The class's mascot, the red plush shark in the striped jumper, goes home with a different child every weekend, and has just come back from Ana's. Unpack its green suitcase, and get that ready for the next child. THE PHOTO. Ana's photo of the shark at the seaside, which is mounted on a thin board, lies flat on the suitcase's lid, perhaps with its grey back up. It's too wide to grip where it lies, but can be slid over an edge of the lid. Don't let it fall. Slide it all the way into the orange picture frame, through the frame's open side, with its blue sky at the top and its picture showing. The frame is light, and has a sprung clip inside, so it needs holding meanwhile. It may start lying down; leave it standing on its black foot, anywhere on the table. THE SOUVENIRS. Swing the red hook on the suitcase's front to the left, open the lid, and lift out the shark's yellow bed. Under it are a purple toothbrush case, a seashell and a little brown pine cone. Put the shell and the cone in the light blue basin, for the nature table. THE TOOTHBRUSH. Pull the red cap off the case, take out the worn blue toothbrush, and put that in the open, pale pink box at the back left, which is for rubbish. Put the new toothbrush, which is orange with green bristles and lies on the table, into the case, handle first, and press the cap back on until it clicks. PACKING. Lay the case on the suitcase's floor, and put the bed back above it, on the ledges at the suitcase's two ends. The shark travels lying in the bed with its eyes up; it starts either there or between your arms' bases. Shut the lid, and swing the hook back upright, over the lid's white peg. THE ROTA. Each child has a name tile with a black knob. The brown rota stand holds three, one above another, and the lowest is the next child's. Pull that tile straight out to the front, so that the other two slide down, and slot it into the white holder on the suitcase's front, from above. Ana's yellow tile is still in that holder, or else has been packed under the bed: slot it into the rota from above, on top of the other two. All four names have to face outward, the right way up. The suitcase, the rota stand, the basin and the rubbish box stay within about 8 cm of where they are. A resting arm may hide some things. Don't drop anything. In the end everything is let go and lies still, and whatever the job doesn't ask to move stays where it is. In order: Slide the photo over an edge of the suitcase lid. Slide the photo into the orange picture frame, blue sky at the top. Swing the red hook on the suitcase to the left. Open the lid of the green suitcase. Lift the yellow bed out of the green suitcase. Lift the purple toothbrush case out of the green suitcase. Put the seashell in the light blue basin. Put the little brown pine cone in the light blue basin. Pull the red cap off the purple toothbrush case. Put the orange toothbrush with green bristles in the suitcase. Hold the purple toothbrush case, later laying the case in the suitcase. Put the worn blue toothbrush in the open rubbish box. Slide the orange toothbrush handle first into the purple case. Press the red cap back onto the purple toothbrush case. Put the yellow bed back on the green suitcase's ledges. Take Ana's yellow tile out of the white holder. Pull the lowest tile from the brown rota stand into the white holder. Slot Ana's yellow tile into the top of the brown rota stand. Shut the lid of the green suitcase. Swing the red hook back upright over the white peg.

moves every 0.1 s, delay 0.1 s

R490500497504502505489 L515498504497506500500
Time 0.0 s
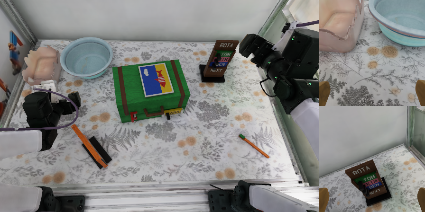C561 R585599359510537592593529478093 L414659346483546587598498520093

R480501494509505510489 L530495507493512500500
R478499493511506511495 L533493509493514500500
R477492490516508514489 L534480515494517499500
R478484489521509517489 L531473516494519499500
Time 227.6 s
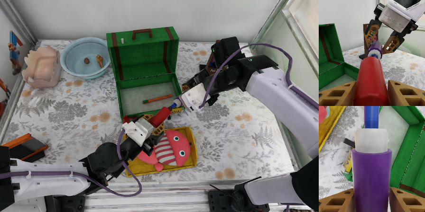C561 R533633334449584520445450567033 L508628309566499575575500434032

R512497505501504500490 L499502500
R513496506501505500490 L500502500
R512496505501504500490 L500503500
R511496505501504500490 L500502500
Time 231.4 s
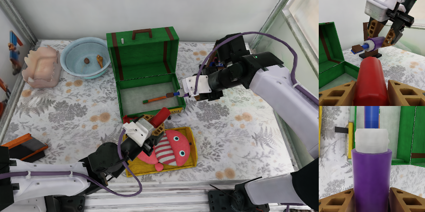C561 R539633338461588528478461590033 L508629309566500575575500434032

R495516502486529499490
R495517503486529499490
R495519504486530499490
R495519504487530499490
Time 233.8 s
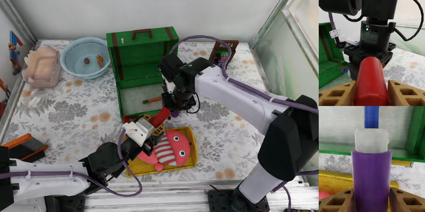C561 R522651329492599511596505529033 L508629309566500575575500434032

R495520498497505495500
R495520498497504495500
R496518500498503495500
R496517500498501495500
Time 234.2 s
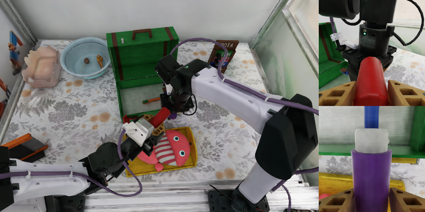C561 R521653328493599510597505523033 L508629309565500576576500435032

R496516500498500495500
R496515500499499496500
R496515499499498496500
R497515499498498496500
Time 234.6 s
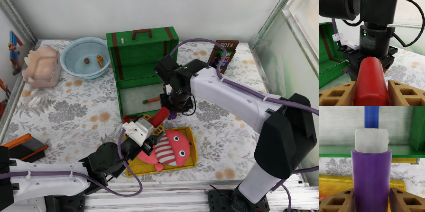C561 R521653328494599510598504521033 L508629309565500576576500435032

R497514499498498496500
R497510498498498498500 L501496499
R496505498 L501492498502502497490
R495503498 L502491498502502496490
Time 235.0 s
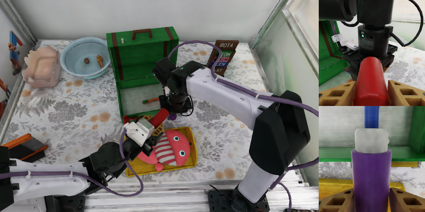C561 R522656328498600509598501521033 L507631309564504576576502436032

R496503498 L502491498502502496490
R496512501500498501500 L502491498502502496490
R496520503 L502491498502502496490
R496526504501497501500 L502491498502502496490
R496529504501497502500 L502491497502502496490
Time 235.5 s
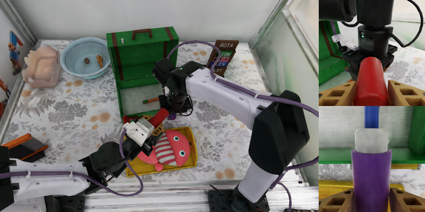C561 R521657329498599510598500521033 L507632310564504577577502436032

R498528503500497501500 L503489497502502495490
R500528500499497501500 L502491498502502496490
R501530496497498500500 L501496499
R503533494496498499500 L500505500
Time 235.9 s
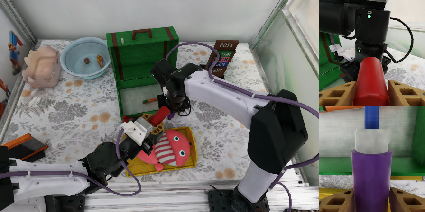C561 R520658331496599514598501522033 L508627309566497575575499434032

R503535493495499499500 L500509501498499504490
R503538492494500499500 L499510501498499504490
R503540491493500498500 L499510501498499504490
R503540491493500498500 L499510501498499504490
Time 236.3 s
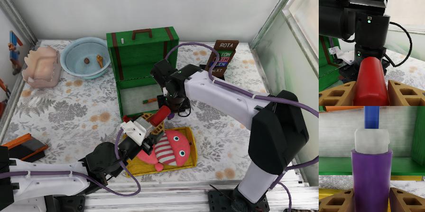C561 R520658331497599515597500522033 L508627309566496575575499434032

R503540492493500499500 L499509501498499504490
R503540492492500499500 L499507501498499503490
R503540492492500499500 L499505501
R503540492492500499500
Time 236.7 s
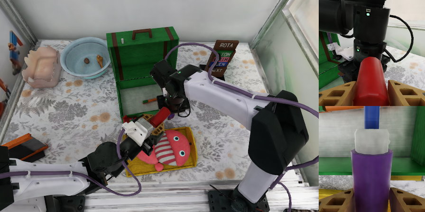C561 R520658331497599516597499523033 L508629309566500575575500434032

R503540492492500499500
R503540492492500499500
R503540492492500499500 L499498500
R503540492492500499500 L499498500
R503540492492500499500
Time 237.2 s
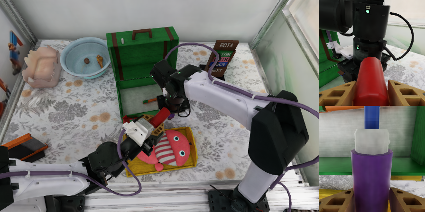C561 R520658331497599516597499523033 L508629309566500575575500434032

R503540492492500499500
R503540492492500499500
R503540492492500499500
R499527494494500501500
R495514497496501502500
R496518496495500501500
R497522496495500501500
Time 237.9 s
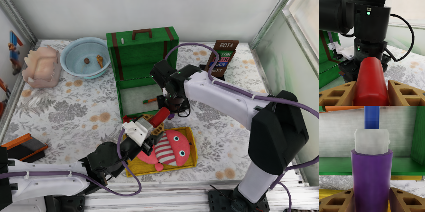C561 R520658331497599516598499522033 L508629309566500575575500434032

R499525495494500500500
R500528494494500500500
R501531494493499500500
R501534494493499499500
R502536493492499499500
R502536493492499499500
R502536493492499499500
R502536493493499499500
R502536493492499499500
R502536493492499499500
R502536493492499499500
R502536493493499499500
R502536493492499499500
R500525495494499501500
R497514497496498502500
R498519497495498501500
R499522496494499501500
R500525495494499501500
R500528495494499500500
R501531495493499500500
R501534494493499500500
R502536494493499499500
R502536494493499499500
R502536493492499499500
R502536494493499499500
R502536494493499499500
R502536494493499499500
R502536494493499499500
R502536493492499499500
R502536494492499499500
R500525495494499501500
R498514497496500502500
R499519496495500501500
R499523496494499501500
R500525495494499501500
R500528495494499500500
R501531494493499500500
R502534494493499500500
R502536493493499499500
R502536493492499499500
R502536493493499499500
R502536493493499499500
R502536493492499499500
R502536493493499499500
R502536493493499499500
R502536493493499499500
R502536493493499500500
R500525495494499501500
R498514497496499502500
R498518497495499501500
R499522496495499501500
R500525495494499501500
R500528495494499500500
R501531494493499500500
R501534494493499500500
R502536493493499499500
R502536493493499500500
R502536493493499500500
R502536493493499499500
R502536493493499499500
R502536493493499500500
R502536493493499500500
R502536493493499500500
R502536493493499500500
R500525495494499501500
R498514497496499502500
R499519497495499502500
R500523496494499501500
R500526495494499501500
R501528495494499500500
R501531494493499500500
R502534494493499500500
R502537493493499500500
R502537493493499500500
R502537493493499500500
R502536493493499500500
R502536493493499500500
R502536493493499500500
R502536493493499500500
R502537493493499500500
R502536493493499500500
R505516491492499499490
R508496488491499498490
R508484489491499498490
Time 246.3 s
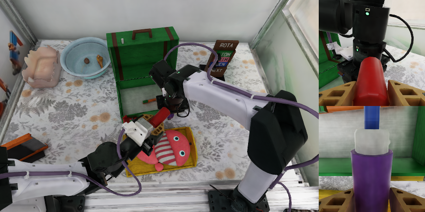C561 R519658331497599516598499522033 L508629309566500575575500434032

R508473490492498499490
R509464492494499499490
R510463492494499499490
R508466495496500500490 L500502501
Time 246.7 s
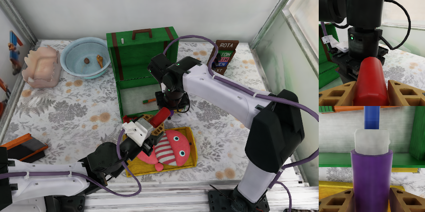C561 R518651331498599512597499523033 L508629309566499575575500434032

R504470499497500501490 L500502501
R505481499 L500502501
R506490498497500500490 L500502501
R508498495496500499490 L500502501
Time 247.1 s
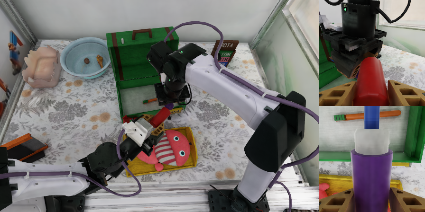C561 R517643332496599513597501523033 L508629309566499575575500434032

R508500495496500499490
R507499496497500499490
R507498497497500500490
R506498498
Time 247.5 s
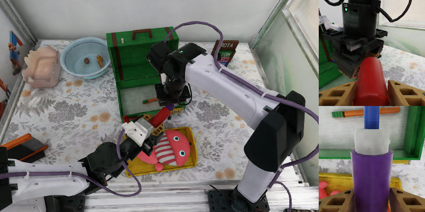C561 R518643331497599511597500523033 L508629309566499575575500434032

R504498499
R503498500
R503498502
R502498502
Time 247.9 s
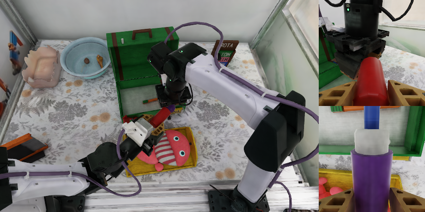C561 R518643330498600509597500524033 L508629309566499575575500434032

R501498501
R500498501
R499498500
R499498500
R500498500
R500498500
R500498500
R500498500
hold
R500498500
R500498500
hold
